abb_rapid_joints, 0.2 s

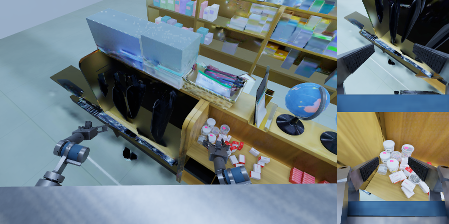R joints 88 -108 -81 -74 -47 18 33, 501 -274 163, 80 -20 -57, -24 -97 0, 76. L joints -81 -90 103 -100 17 45 -20, 574 400 213, 73 1 -68, 2 -100 0, 92. Torso joints 304. Base. Camera 51 -3 1003, 61 0 -79, -1 -100 -1
T_ROB_R: MoveAbsJ [88.3,-108.3,-80.8,-74.3,-46.8,17.9,32.9], vmax, fine, tool0;
T_ROB_R: g_MoveTo 75.9;
T_ROB_L: MoveAbsJ [-80.6,-90.1,103.2,-99.7,16.8,45.1,-20.3], vmax, fine, tool0;
T_ROB_L: g_MoveTo 92.0;
Set_torso [304.0];
Set_base [0.0,0.0,0.0];

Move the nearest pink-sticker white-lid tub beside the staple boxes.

T_ROB_R: g_MoveTo 76.7;
Set_base [8.3,-4.2,1.0];
